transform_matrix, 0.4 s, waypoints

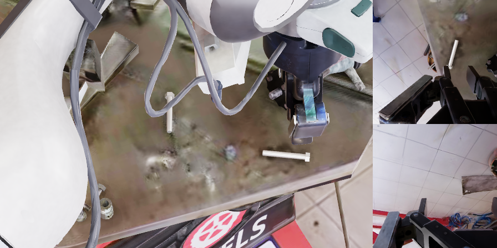R 351 -437 -99, 49 1 -87, 0 100 1, 88. L 541 241 58, 0 -9 -100, 81 58 -5, 29. Camera 13 55 810, 50 31 -81, 53 -85 1
right matrix: -0.871 -0.005 0.491 0.351 -0.001 1.000 0.008 -0.437 -0.491 0.006 -0.871 -0.099; gripper: 0.088
left matrix: -0.583 0.813 0.004 0.541 0.809 0.581 -0.092 0.241 -0.077 -0.050 -0.996 0.058; gripper: 0.029

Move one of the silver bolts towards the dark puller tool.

left matrix: -0.425 0.905 0.005 0.532 0.905 0.425 -0.003 0.245 -0.005 0.003 -1.000 0.042
